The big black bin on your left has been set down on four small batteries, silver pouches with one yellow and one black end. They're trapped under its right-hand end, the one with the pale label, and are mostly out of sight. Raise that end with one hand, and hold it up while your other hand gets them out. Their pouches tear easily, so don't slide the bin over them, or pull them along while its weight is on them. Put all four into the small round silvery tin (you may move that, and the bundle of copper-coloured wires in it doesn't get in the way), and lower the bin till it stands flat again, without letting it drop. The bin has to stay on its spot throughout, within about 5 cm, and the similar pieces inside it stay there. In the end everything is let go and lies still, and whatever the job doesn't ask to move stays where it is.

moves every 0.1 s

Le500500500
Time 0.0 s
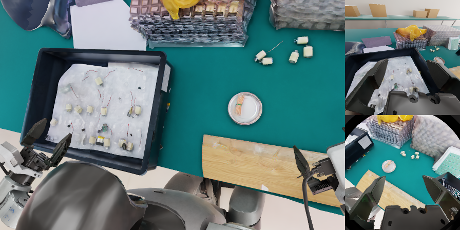C567 R522629257468559574593504536082e521624196 L385609267542529586590498457082e381629208

L501500502500501501500e500500502
L503500505501503502500e499501504
L505500508501505504500e498501507
L508500511502506505500e498501509
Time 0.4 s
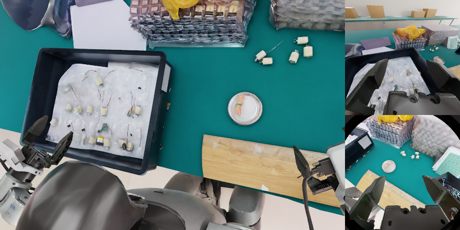C567 R522629257468559574593504536082e521624196 L387608269545528585588500453082e381629210

L510500513502508507500e497500511
L512500516502509508500e497500513
L514500518503510510500e497500516
L517500519504511511500e497500517
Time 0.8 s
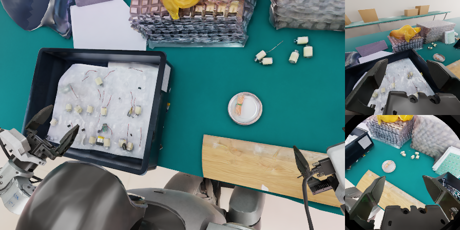C567 R522629257468559574593504536082e521624196 L392608274552529580582510444082e380629215

L519500520505513512500e497499519
L522499521505514514500e497498520
L525499521506515515500e497497522
L527499520507516517500e497495523
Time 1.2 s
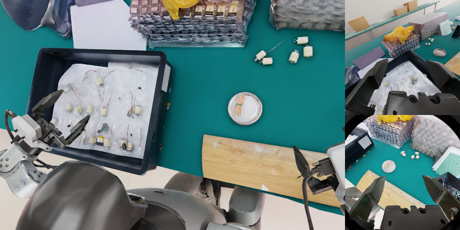C567 R522629257468559574593504536082e521624196 L399607280559532574570524433082e379629221

L530499520508517518500e498495523
L532499519509517520500e498493524
L534499517510518521500e498491524
L535500515510518522500e499490524
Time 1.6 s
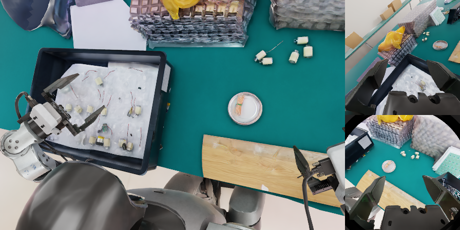C567 R522629257468559574593504536082e521624196 L411606285567538564548545424082e379627229

L537501512511519523500e500489524
L537503510512519524500e500488523
L537504508513519525500e501487521
L536506506514519526500e501485520
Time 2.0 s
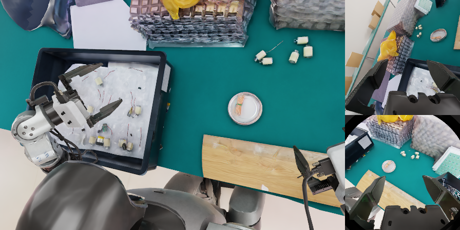C567 R522629257468559574593504536082e521624196 L425607288569548554514564425082e379623238

L534508503514520526500e501484519
L532511501514520526500e502484518
L529513499515520526500e502483517
L526515498514520527500e502483515
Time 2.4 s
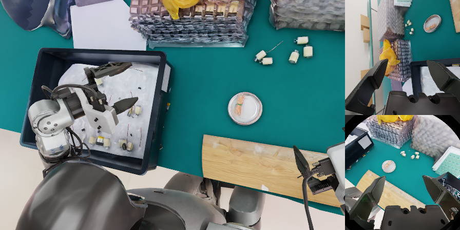C567 R522629257468559574593504536082e521624196 L438610287565560547475575438082e379617244

L522517497514520527500e502482514
L518518497513519527500e502481512
L513521496512518526500e501482509
L509521496512518525500e501482508
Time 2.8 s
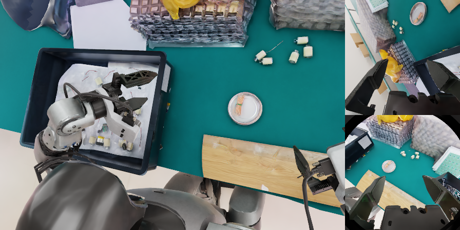C567 R522629257468559574593504536082e521624196 L445619285552574543436567463082e380610249

L505522496511518525500e501483506
L501522496510517524500e501483506
L497522497509516524500e501484504
L494522497507515523500e501485503
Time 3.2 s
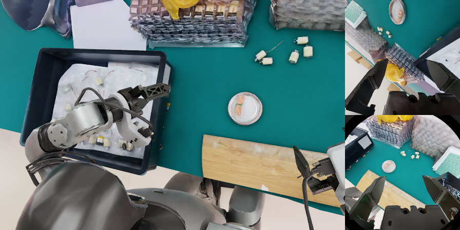C567 R522629257468559574593504536082e521624196 L444628282538582542413548485082e380604251

L491520497507514522500e501485502
L488519497506513520500e500487501
L487517497505512519500e500488500
L487515497504512517500e500488500
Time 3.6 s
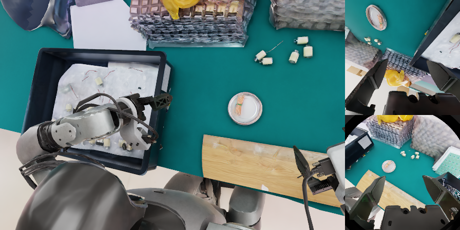C567 R522629257468559574593504536082e521624196 L440636281523588542403525501082e380599251

L487513498503510516500e500489500
L486512497502509515500e500490499
L487510498502508513500e500492499
L487508499502507511500e499493498
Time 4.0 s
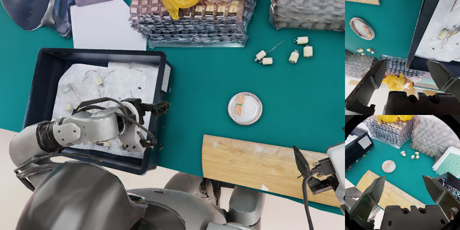C567 R522629257468559574593504536082e521624196 L434641279512590542401508511082e380596251

L489506500502506509500e500494499
L492503500502505507500e500495499
L494501501502503505500e500496500
L498499502502502503500e500497500
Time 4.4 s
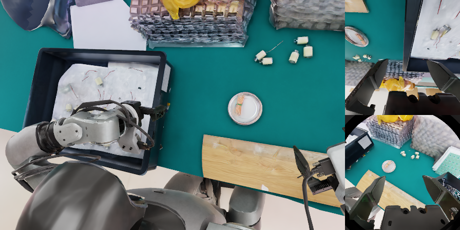C567 R522629257468559574593504536082e521624196 L430644278506591541401500516082e380595250

L500497503e501498500
L501496503
L502496503
L502496503
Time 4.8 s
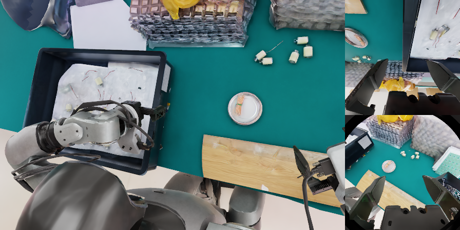C567 R522629257468559574593504536082e521624196 L430644278505591541401498516082e380595250

L502496503
L502496503
L502497502
L502498501
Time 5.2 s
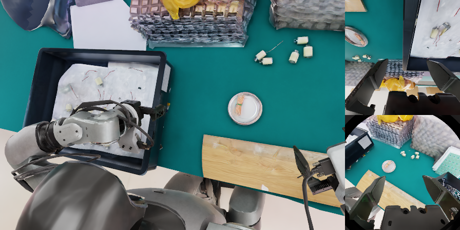C567 R522629257468559574593504536082e521624196 L430643279506590542401498517082e380594250

hold
hold
hold
hold
L501507505e501504503
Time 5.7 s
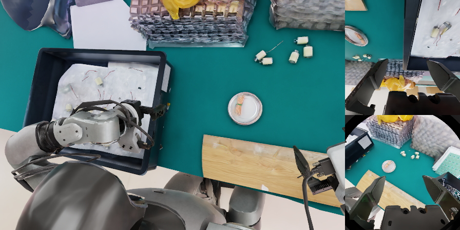C567 R522629257468559574593504536082e521624196 L431643279506590543401499517082e381595251

L503526514500499499500e506514510
L504545521e509523514
L501545519e509523512
L498526512e505513506
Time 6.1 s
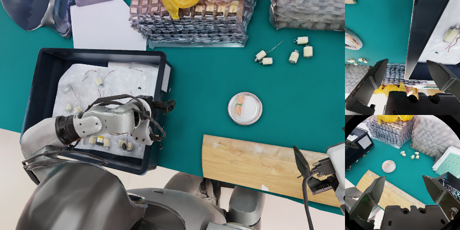C567 R522629257468559574593504536082e521624196 L433655284507590542401500516082e383601254

L497510505
L499502501
L499502499
L499502499
L499502498
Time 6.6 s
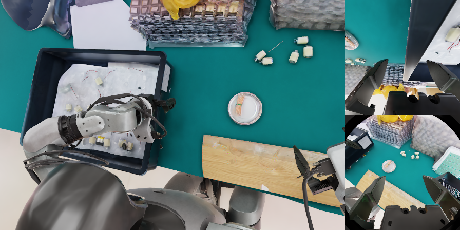C567 R522629257468559574593504536082e521624196 L432656285507590543401500516082e383602254

L499502499
hold
hold
hold
R500500500500500500466 L499500500500500501460
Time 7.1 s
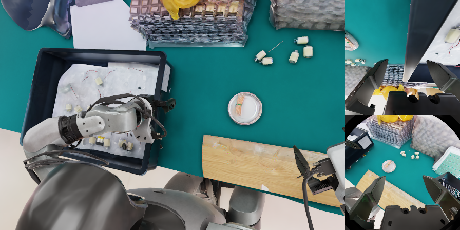C567 R522629257468559574593504536076e521624196 L432657285507590543401500516075e383602254

R500500500500500500466 L499499500500500501460
R500500500500500500479 L499499500500500501460
L500499500500500500460
L500499500500500500462
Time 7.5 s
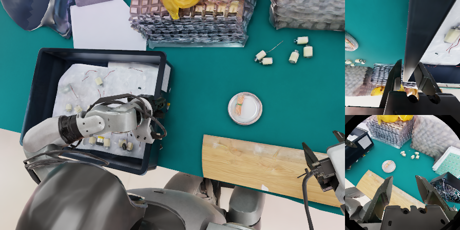C567 R522629257468559574593504536049e521624196 L432657285506590543401499516022e383602254

L500499500500500500478
L500499501500500500480
L500499501500500500480
L500499501500500500480
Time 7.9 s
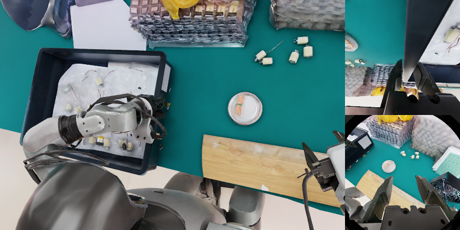C567 R522629257468559574593504536049e521624196 L432657285506590543401499516020e383602254

hold
R497501500500498500500 L500498500
R493502501500495500500 L500496500500500499490
R488503502501491500500e501494493 L499491501500500497490
R484504503501488500500e502492492 L497486502500499496490
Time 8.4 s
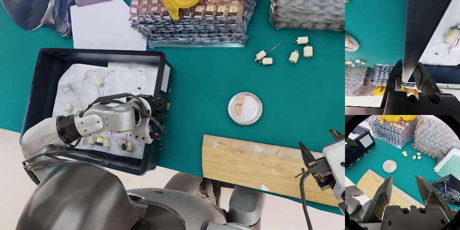C567 R520630258465559572591504541049e521624195 L431656285507591541401500517020e383601254

R481503503501486500500 L496482503501499496490
R486501503502490500500 L497486503501499497490
R487502502501491500500 L497486503501499497490
R487502502501490500500e503492496 L496484503501499496490
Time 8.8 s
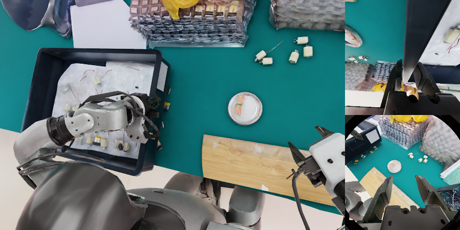C567 R516631259456558568585503552049e522623194 L431652284511591541402504517020e381598251

R484503502501489500500e505490495 L496481503501499495490
R484502502501489500500 L496482503501499496490
R484502503502489500500 L496482504501499496490
R485503503501488500500 L496481504501499495490
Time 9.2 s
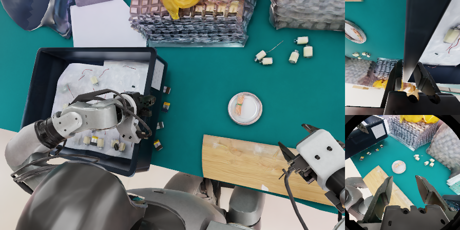C567 R511633260448558563578503562049e523620193 L429646284515590540402508517020e379595249

R484503502501488500500 L495479505501499495490
R486503502501489500500e506492501 L496481505501499495490
R486503501501489499500e506491501 L495481505501499496490
R484502502501488500500 L495481504501499495490
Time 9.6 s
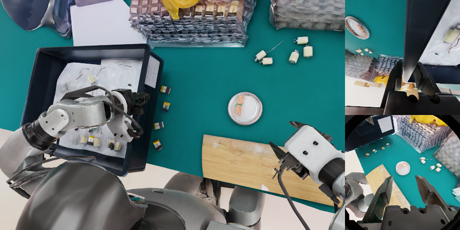C567 R506634261441558556570502572049e525619195 L428641285519590539402513517020e378593246

R484502503502489501500 L494480504501499495490
R485503502501489500500 L495481504501499495490
R487503501501490500500 L495482505501499496490
R488503501501491499500 L495484504501499496490
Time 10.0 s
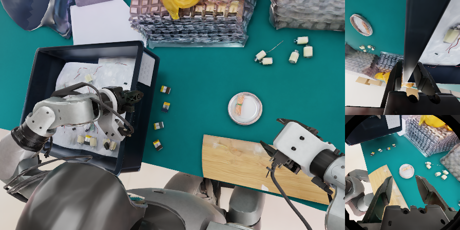C567 R501635262434557549561501579049e526618197 L426636285522590538403517517020e377591243

R489502501501492500500e505493504 L495484504501499496490
R490502501501492499500e506491504 L495485504501499496490
R491500501501493500500 L496486504501498496490
R491500501501494501500 L497488504501499497490
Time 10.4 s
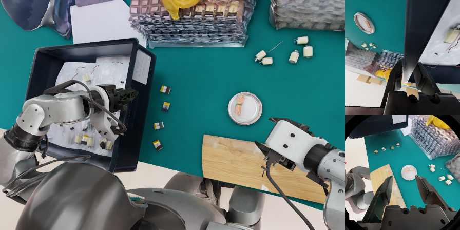C567 R499636262431558544555501584049e527617198 L425633285525589538403520517020e377590242

R493499501501495501500 L498489503502499497490
R494500501501495500500 L497490504502499497490
R494500501501496500500 L497489504502499497490
R495500501501496500500 L498489505502498497490
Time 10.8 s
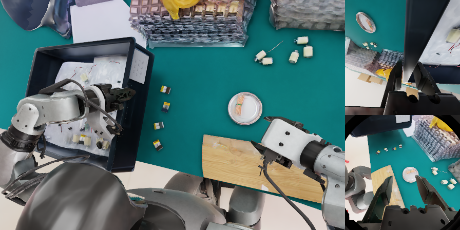C567 R496637263428557541550501587049e528617200 L424631285526589538404522517020e376590241

R495500501501496500500 L498490504501498497490
R496500501501496499500 L498490503502499497490
R496500500501496499500e504494503 L498490504502499497490
R496499500501496499500e504493503 L498490504502498498490
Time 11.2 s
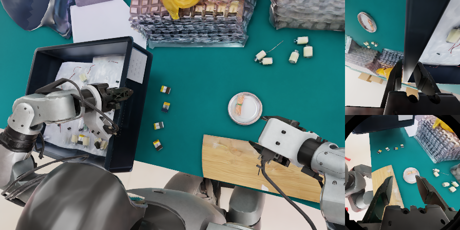C567 R495637263427557538547500588049e528617201 L423630285527589537404523517020e376589241

R495499501501497500500 L499490504502498498490
R495498501501497501500 L499490504501498498490
R495499501501497501500 L499490504501499497490
R495499501501496500500 L499489504502499497490
